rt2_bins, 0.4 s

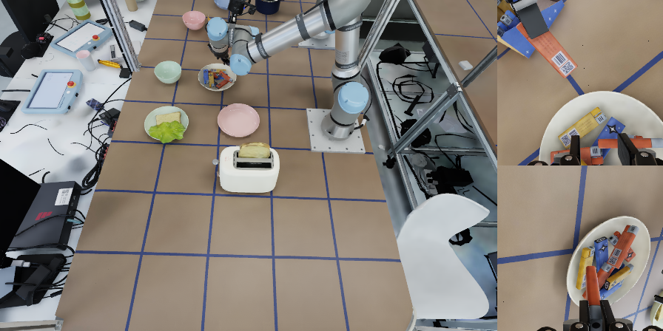R 533 -71 159, 27 51 -82, -13 86 50, 12. L 555 70 136, 0 -51 -86, -80 52 -31, 37. Camera 456 1138 999, -4 -49 -87, -100 -1 5

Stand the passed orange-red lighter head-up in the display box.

0 131 110 129 113 126 134 254 135 125 126 143 112 93 148
